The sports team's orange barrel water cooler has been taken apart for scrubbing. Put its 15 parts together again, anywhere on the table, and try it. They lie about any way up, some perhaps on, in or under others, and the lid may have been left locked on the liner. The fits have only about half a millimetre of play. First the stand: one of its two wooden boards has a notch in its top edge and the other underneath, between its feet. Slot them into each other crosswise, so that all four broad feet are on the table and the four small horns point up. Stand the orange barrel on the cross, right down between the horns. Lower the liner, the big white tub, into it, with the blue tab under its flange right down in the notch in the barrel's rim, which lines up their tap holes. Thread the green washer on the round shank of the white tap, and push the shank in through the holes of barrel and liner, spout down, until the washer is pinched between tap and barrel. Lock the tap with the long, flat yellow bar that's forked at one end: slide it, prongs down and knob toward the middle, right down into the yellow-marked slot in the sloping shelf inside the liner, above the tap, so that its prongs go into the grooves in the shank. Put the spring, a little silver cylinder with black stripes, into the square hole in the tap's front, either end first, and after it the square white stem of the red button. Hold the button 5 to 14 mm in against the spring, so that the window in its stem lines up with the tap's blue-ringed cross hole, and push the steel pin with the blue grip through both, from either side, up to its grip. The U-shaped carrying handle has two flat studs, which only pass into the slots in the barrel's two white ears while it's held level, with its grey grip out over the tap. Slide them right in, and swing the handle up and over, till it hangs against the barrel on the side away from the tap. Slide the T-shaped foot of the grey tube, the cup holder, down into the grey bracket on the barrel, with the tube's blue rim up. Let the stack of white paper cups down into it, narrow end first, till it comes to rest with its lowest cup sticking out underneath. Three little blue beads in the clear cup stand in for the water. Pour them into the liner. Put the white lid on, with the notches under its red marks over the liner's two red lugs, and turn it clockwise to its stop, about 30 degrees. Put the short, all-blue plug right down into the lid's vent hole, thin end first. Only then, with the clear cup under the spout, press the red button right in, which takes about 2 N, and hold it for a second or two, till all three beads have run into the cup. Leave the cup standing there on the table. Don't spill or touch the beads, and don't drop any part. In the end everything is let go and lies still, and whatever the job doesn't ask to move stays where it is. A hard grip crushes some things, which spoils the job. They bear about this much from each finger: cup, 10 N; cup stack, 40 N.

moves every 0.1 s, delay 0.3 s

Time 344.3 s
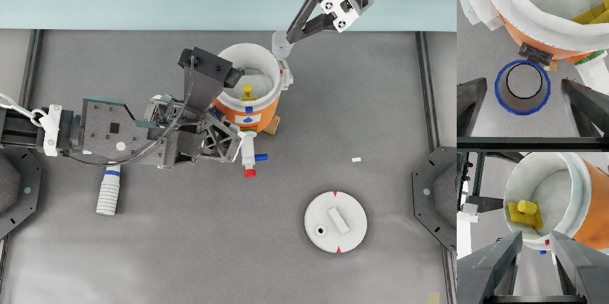C574 R522636334425557467516565575020 L492665310520586547590503457059

L501498500
hold
hold
hold
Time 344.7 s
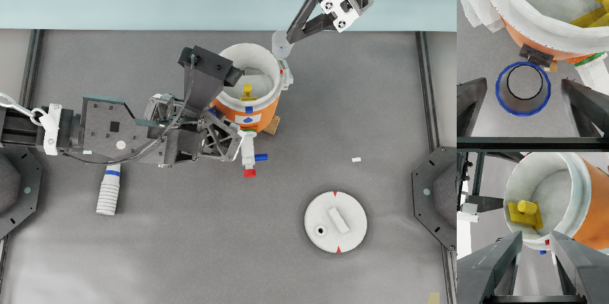C574 R522636334425557467516565575020 L492664311520586547590502457059

hold
L498489494
L495479489
L486478479501499499500
L478481471500498498500
L467499467500496498500
L458516467500494500500
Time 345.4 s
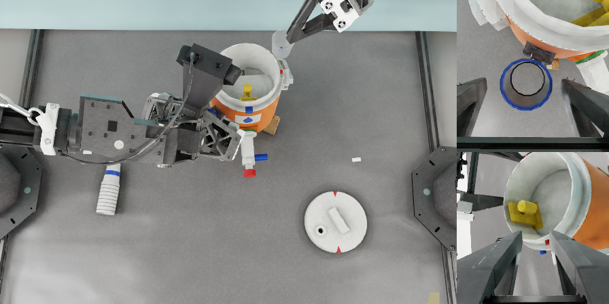C574 R522636334425557467516565575020 L489659307518586547591503459059

L452525466501493500500
L449529464501493501500
L448530463501493500500
L446531464501492501500
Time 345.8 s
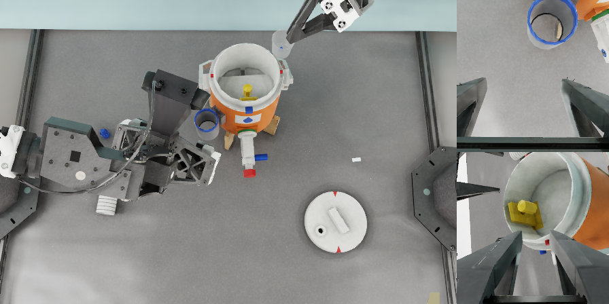C574 R522636334425557467516565575020 L475664295515586548595501468059

L446531465501492501500
L446531466501492502500
L447531467501493502500
L448530469501493502500
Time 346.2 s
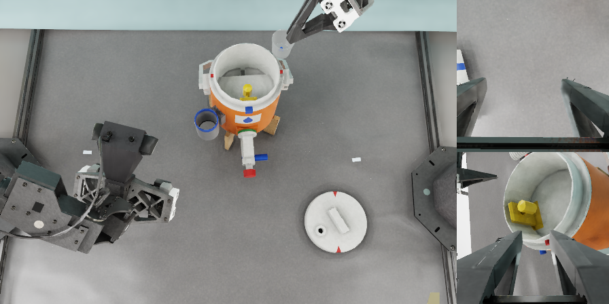C574 R522636334425557467516565575020 L458675282511586550598500479059

L459529481501495502500
L470530492501496502500
L482522500501498502500
L489512502502499503500
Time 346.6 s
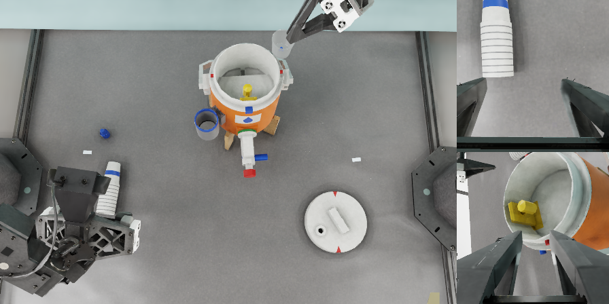C574 R522636334425557467516565575020 L445683272508587549599500485059

L491507503502500503500
L492506503502500502500
L493505503
L494504503
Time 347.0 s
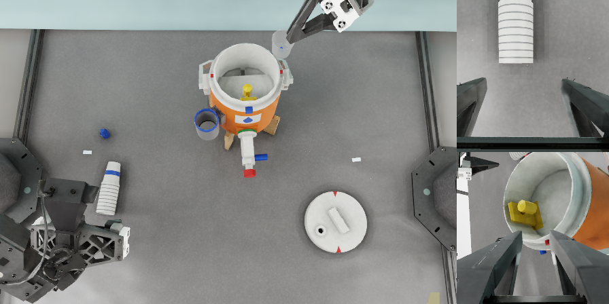C574 R522636334425557467516565575020 L442687271506587549599500488059

L495504502
L496503502
L498501501
hold
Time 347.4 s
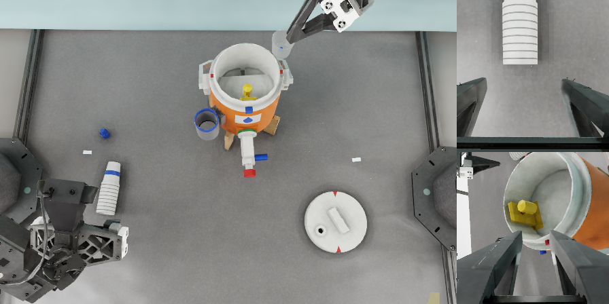C574 R522636334425557467516565575020 L440688272505586550599501487059

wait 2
L500511506500500500493
L501521511501500500493
L502524514
L502521514
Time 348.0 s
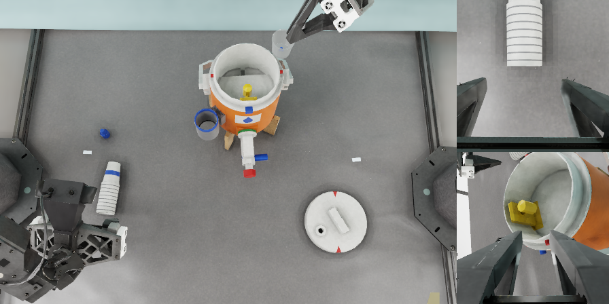C574 R522636334425557467516565575020 L440689272505586551599502487057

L502515511
L502510508
L501506505
L501502503
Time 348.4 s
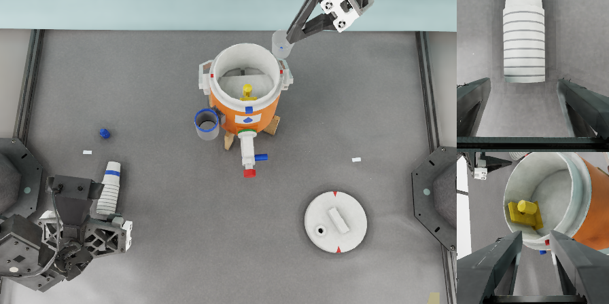C574 R522636334425557467516565575020 L441697276505586551599502487053

L500501502
hold
hold
hold
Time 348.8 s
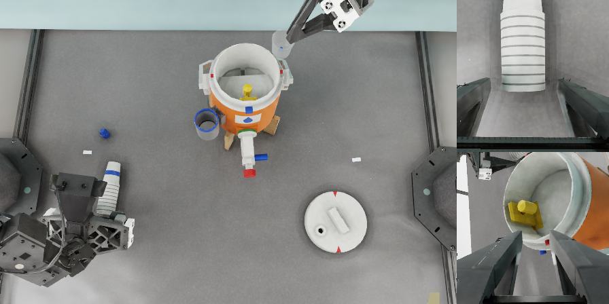C574 R522636334425557467516565575020 L441698277505586551599501487053

hold
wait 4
L500500500499500500460
L500500499499500500460
L500499500500500500461
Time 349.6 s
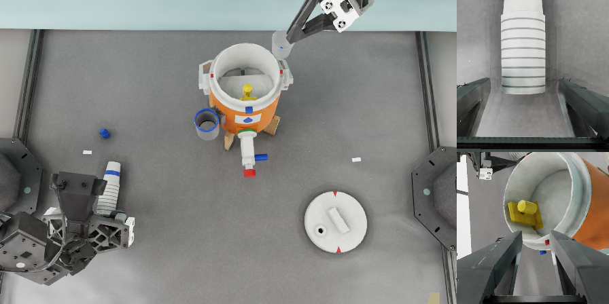C574 R522636334425557467516565575020 L441698277505586551599501487053

L500499500500500500467
L500500500500500500467
L500499500500500500467
hold
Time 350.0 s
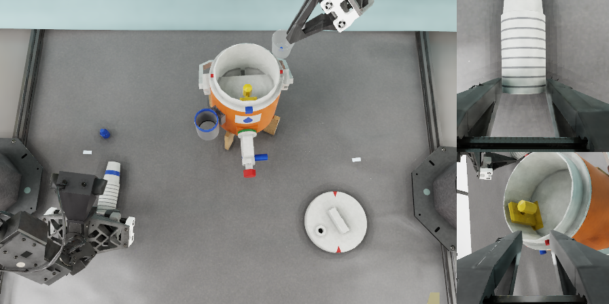C574 R522636334425557467516565575020 L441698277505586551599501488034

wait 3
L502484501498499499490
L504469501496498498490
L511454505489492492490
L519445507482487487490
L525440510478483484490
L526440511477482483490
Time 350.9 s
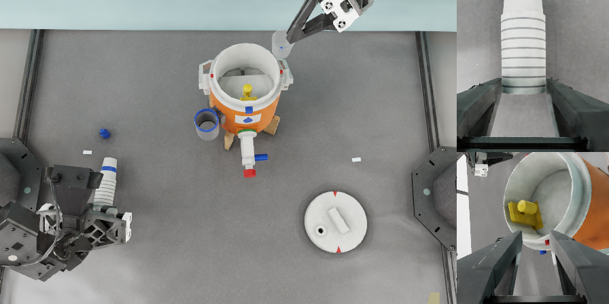C574 R522636334425557467516565575020 L441689279505588547600499491034

L529441512476482483490
L532441514476481482490
L536442517474480481490
L539444518473479479490
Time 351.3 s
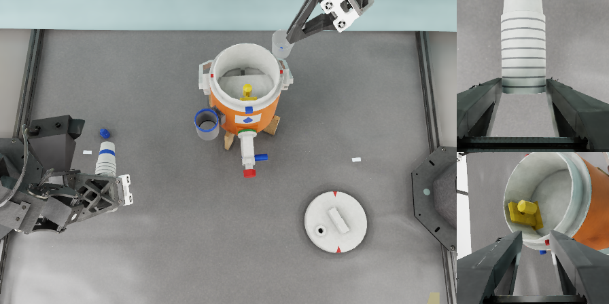C574 R522636334425557467516565575020 L450667284516597520596480519034

L543447521472478478490
L546449522472478477490
L547453524471478477490
L549458525471478477490
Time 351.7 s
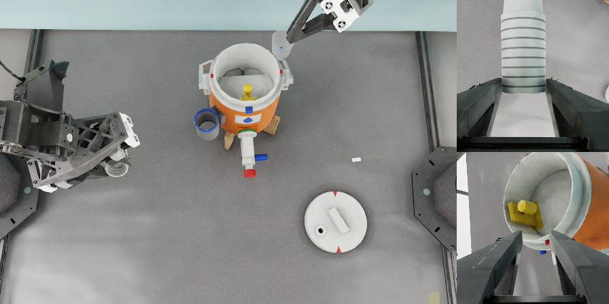C574 R522636334425557467516565575020 L461650291535593495581472552034

L550465526470477478490
L551470527471477477490
L549476527473478478490
L546480527474479480490
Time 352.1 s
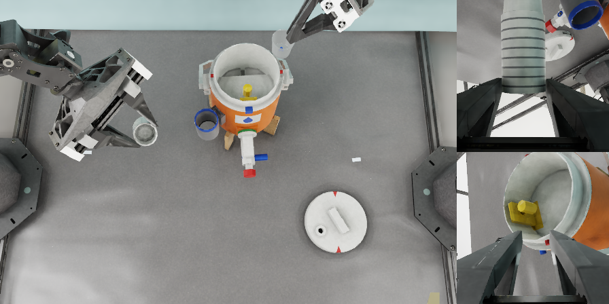C574 R522636334425557467516565575020 L476638300561576478556479580034

L535492521480485485490
L525503515486489489490
L515505508493494494490
L508502504496496497490
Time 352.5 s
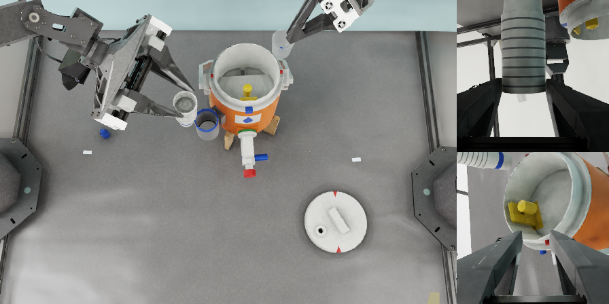C574 R522636334425557467516565575020 L488633307578557474536493593034

L505499502498498498490
L504499502
L504498502
L503499502
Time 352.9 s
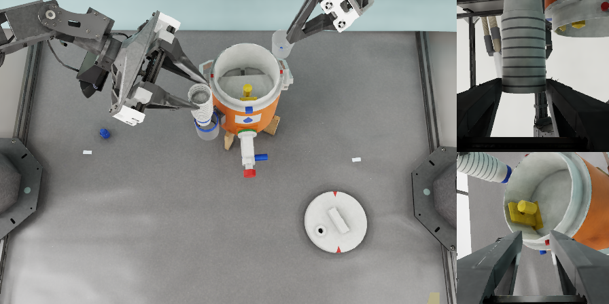C574 R522636334425557467516565575020 L491635309582552475531497595034

L503499501
L502498501
hold
hold
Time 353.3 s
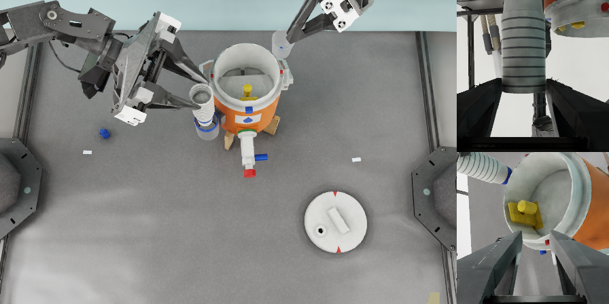C574 R522636334425557467516565575020 L491635309582551475530497595034

hold
hold
L501498500
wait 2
L500500498502501500490
L499501496504501500490
L499505497504501500490
L499508497
L498515497
L498518497
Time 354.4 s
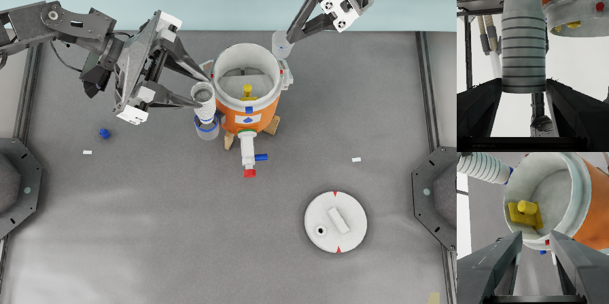C574 R522636334425557467516565575020 L492635310583551477530494595034

L498520497
L498518497
L498517497
L498515497
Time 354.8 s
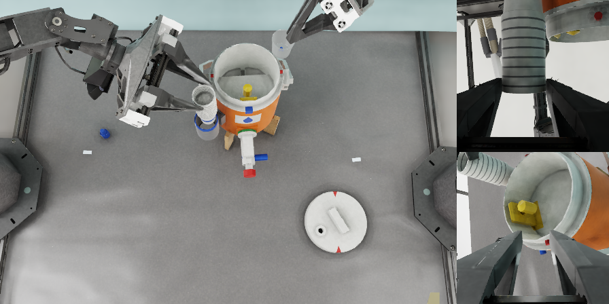C574 R522636334425557467516565575020 L492639310583551477530492595034

L498514497
L498514498
L498514498
L498511498
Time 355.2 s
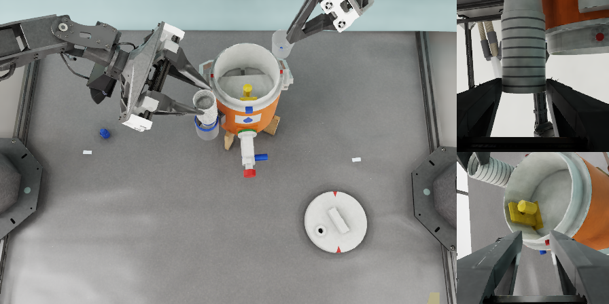C574 R522636334425557467516565575020 L492643310583551477531493595034

L498508498
L497507497
L497506498
L498507498
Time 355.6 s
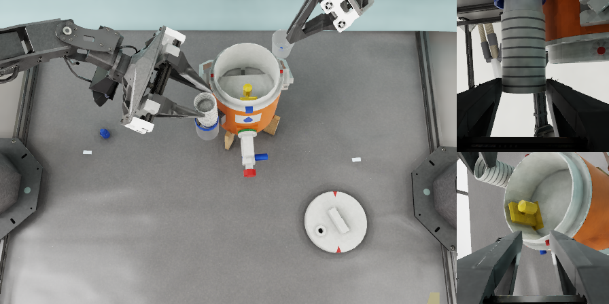C574 R522636334425557467516565575020 L492644310583551477530493595034

L498506498
L498504497
L498503497
hold
hold
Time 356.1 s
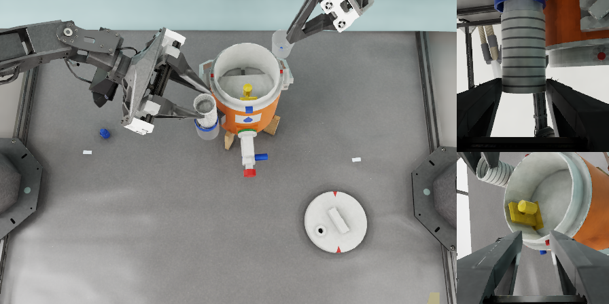C574 R522636334425557467516565575020 L492646310583552477530494595034

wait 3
L500508501
L500514501
L501516502
L501516502498499500490
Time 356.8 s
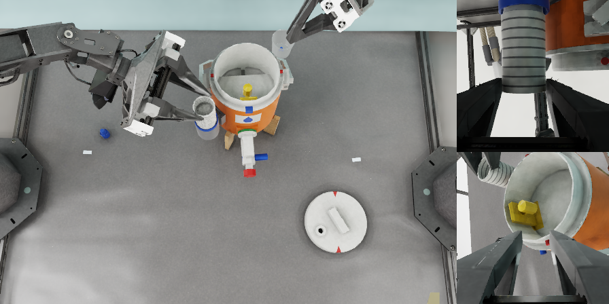C574 R522636334425557467516565575020 L491647309583551477531493595034

L500515502
L500513502
L500512502
L500511502
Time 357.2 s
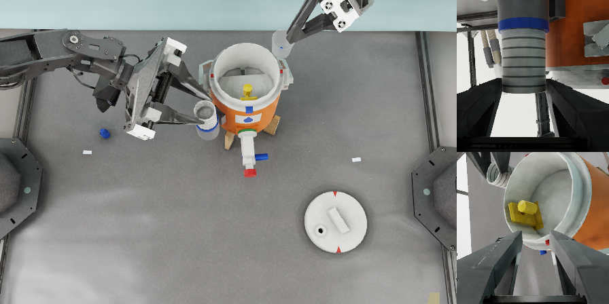C574 R522636334425557467516565575020 L492651309583551477531493595034

L499512502
L500511502
L499510502
L499507502
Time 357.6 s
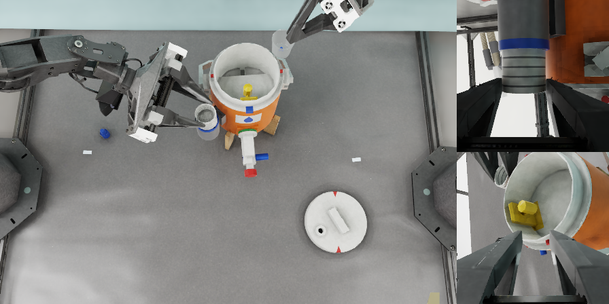C574 R522636334425557467516565575020 L492655309583551477531493595034

L499504502
L499503502
L500503502
L499504502
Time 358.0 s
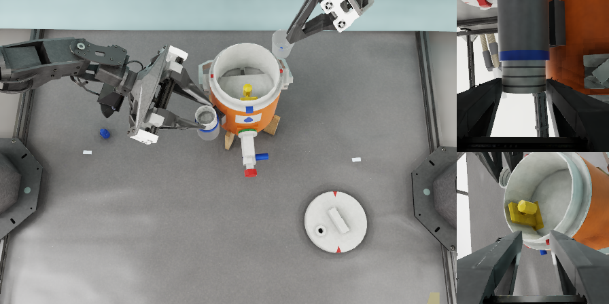C574 R522636334425557467516565575020 L492656309583551477531493595034

L500502501
hold
hold
hold
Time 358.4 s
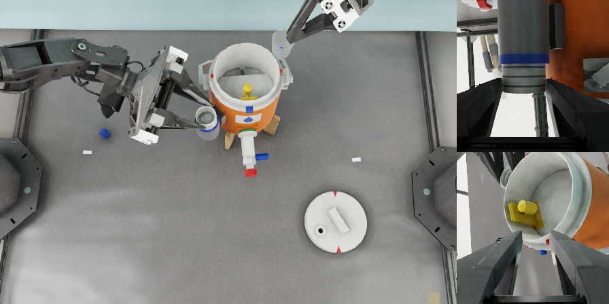C574 R522636334425557467516565575020 L492656309583551477531494595034

L500500501500501500514
L500500501500500500508
L500500501500500500505
hold
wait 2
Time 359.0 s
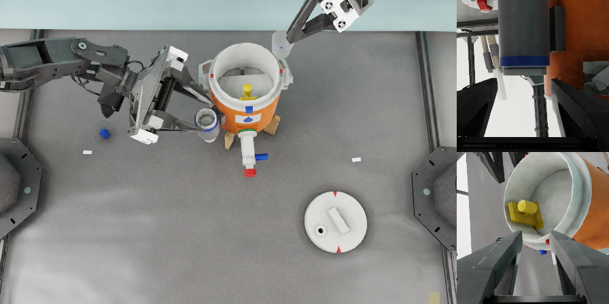C574 R522636334425557467516565575020 L492657309583551476531494595041

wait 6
R501492486506506501540 L492494502
R501486472512513501540 L483489504
R510480462520521502531 L476484507
R519481460526526503512 L474483506
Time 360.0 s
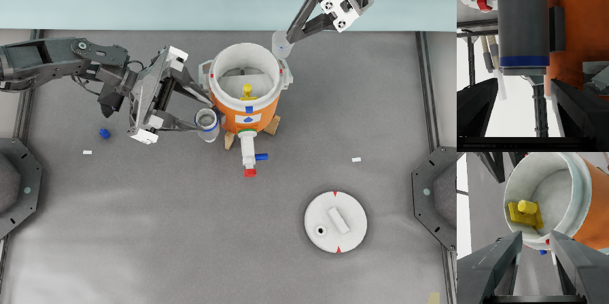C574 R522636334424558470518564575034 L491657310582551476531494595041

R531495479529530503500 L482489503
R532508495527527501500 L491495500
R526511505522519501500 L496499497
R520518514519515499500 L497499497
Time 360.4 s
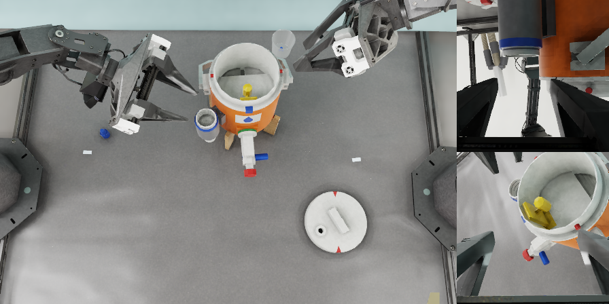C574 R528629321420559510542543580064 L484651313583551477531493595041

R515522516517512500500 L498499498
R514526516515510497500 L498499498
R511522514514508497500 L499500498
R507519510513505498500
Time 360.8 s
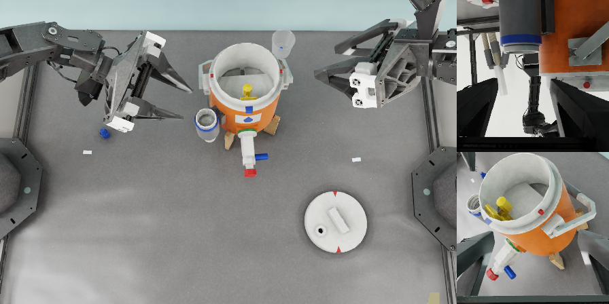C574 R537635326426551543562528573064 L483651312583551476531494595041

R506523512513505497500
R504526513513504496500
R502523510511502495500
R503529514511504494500
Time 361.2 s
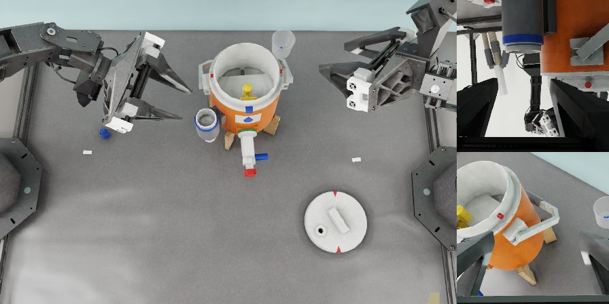C574 R540640330431544557571523567064 L483651312583551476531494595041

R503529513511505496500
R502541520513507496500
R500551526515509496500
R497556529516509495500
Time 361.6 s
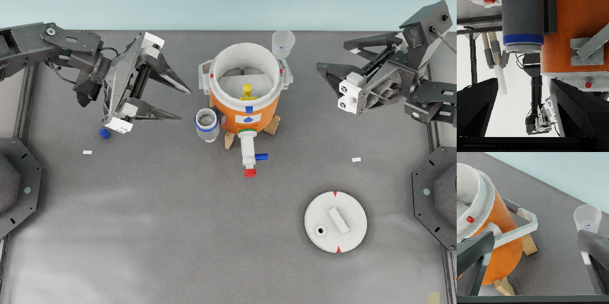C574 R542648335437539567577517562064 L483651312583551476531494595041

R495553527515508496500
R495549524512507497500
R494546522511507498500
R491539521509507499500
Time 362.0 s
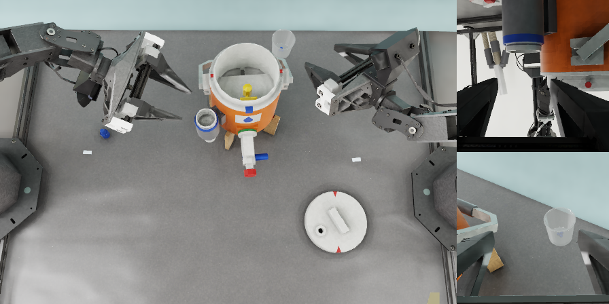C574 R540666345447529580584506553064 L483651312583551476531494595041

R490536519508506500500
R491533517507505501500
R492531516506504501500
R491524518505503500500
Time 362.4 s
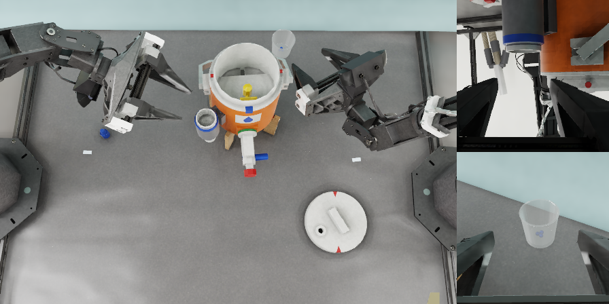C574 R537681352455522587589501546064 L483651312583551476531494595041

R490519521504502500500
R493510514
R498504506
hold
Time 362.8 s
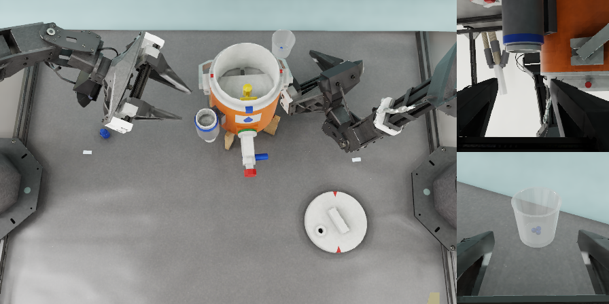C574 R534689358459518590591499542064 L483651312583551476531494595041

hold
hold
hold
hold
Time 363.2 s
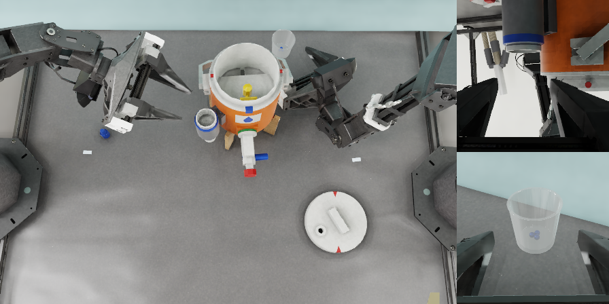C574 R533690359459517590591498542064 L483651312583551476531494595041

R502501501
R502501500
hold
hold
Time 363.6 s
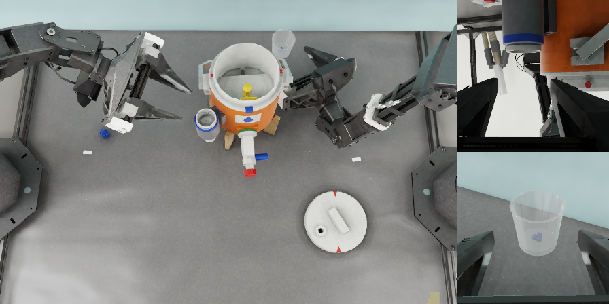C574 R533689359459516590591499542064 L483651312583551476531494595041

hold
R496502510
R491504520
R489505524
R489504523
R490502516
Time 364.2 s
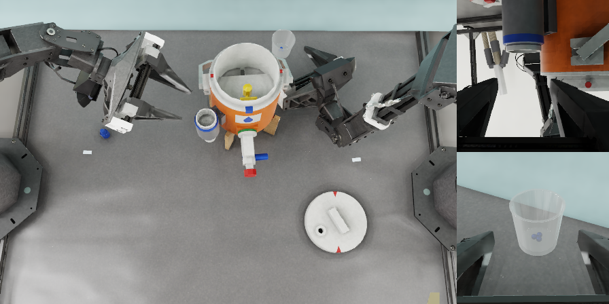C574 R532691363459517590591499542064 L483651312583551476531494595041

R490500511
R493499507
R495498504
R496499502
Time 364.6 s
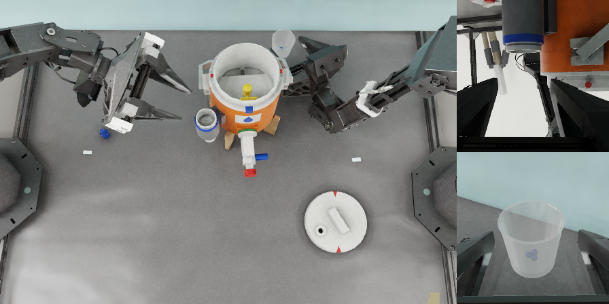C574 R530692368459517590591499542064 L483651312583551476531494595041

R496498502
R496499501
R496498502
R498498502
R498499501
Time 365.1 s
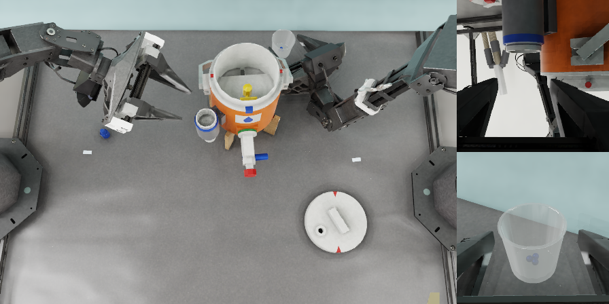C574 R530692368459517590591499542064 L483651312583551476531494595041

hold
hold
hold
hold
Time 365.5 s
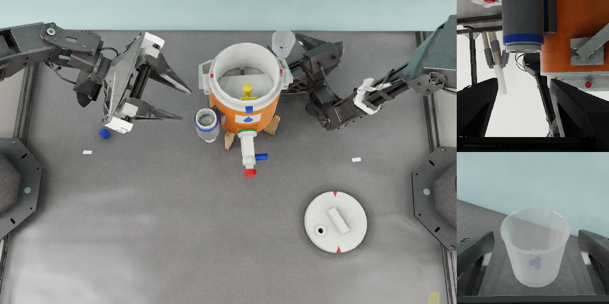C574 R529692368459517590591499542064 L483651312583551476531494595041

R500499500499500500495
R500500500499500500495
R500499500500500500495
R500498500500500500495
R500498500500500500495
R500498500500500501495
R500498500500500501495
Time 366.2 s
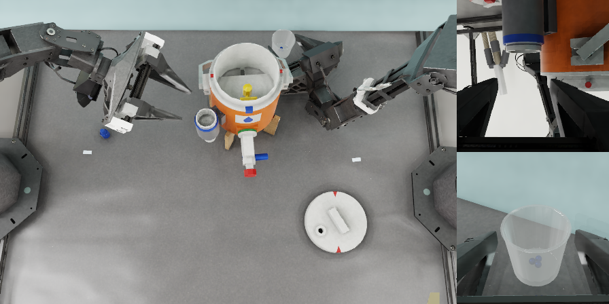C574 R529692368459518589591498542057 L483651312583551476531494595041

R500498500500500500495
R500498500500500500495
R500499500500500500495
R501500500500500500495
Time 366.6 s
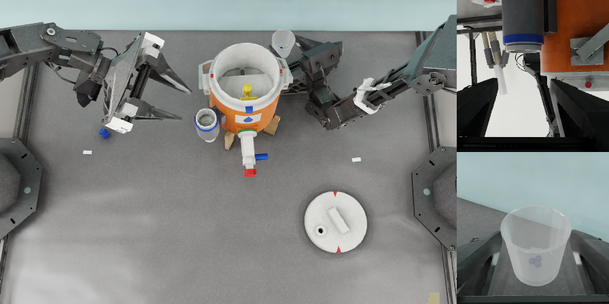C574 R529692368459518589591498542051 L483651312583551476531494595041

hold
hold
hold
hold
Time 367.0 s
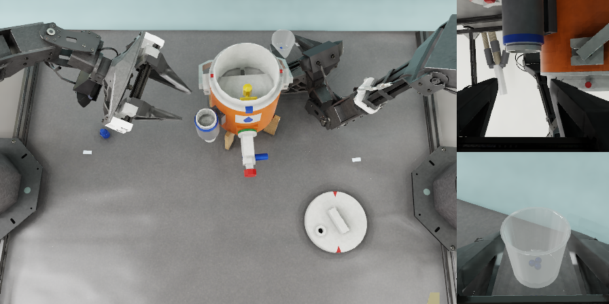C574 R529692368459517589591499542047 L483651312583551476531494595041

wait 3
R504488495500500500495
R509476491500500500508
R519475479
R527482467499498501500
R530485460498497501500
R530483458498497501500
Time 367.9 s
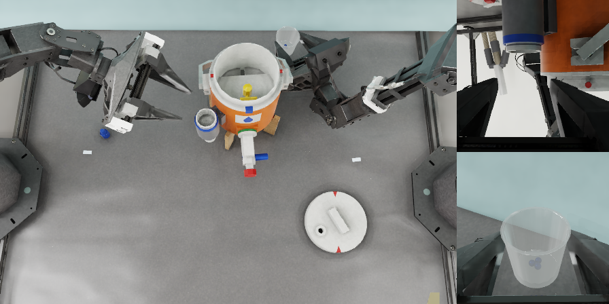C574 R534684364459517590591499542047 L483651312583551476531494595041

R526479457
R522477457499498500500
R516474456498498500500
R513472458498498500500
